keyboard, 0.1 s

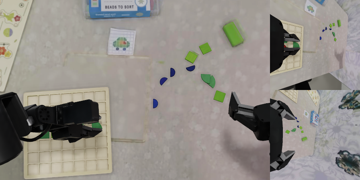R 256 860 202, -14 58 80, 99 1 16, 107. L -101 1036 151, 57 82 6, 9 1 -100, 24. Camera 1085, 0 97 22, 100 0 0

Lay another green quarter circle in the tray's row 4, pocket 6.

L> a1 f2 s2 e1 x7
